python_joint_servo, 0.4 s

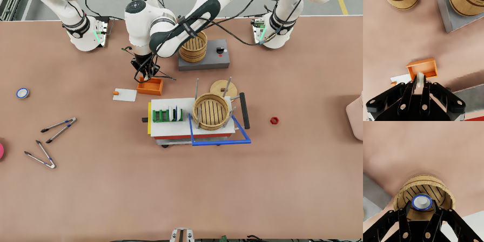R joints -13 -41 109 -147 89 132 54, -20 -100 28, -23 12 -96, -49 -87 1, 70. L joints -47 46 -28 -85 32 128 114, 290 -155 110, 11 -6 -99, 35 94 -2, 23. Camera 829 27 933, -35 -2 -94, 0 100 -2
right.servo_j([-0.232, -0.717, 1.899, -2.570, 1.549, 2.299, 0.938])
right.gripper.move(0.070)
left.servo_j([-0.819, 0.802, -0.490, -1.482, 0.566, 2.240, 1.995])
left.gripper.move(0.023)

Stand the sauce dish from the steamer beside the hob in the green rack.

left.servo_j([-0.853, 0.852, -0.480, -1.416, 0.586, 2.220, 2.006])
left.gripper.move(0.000)
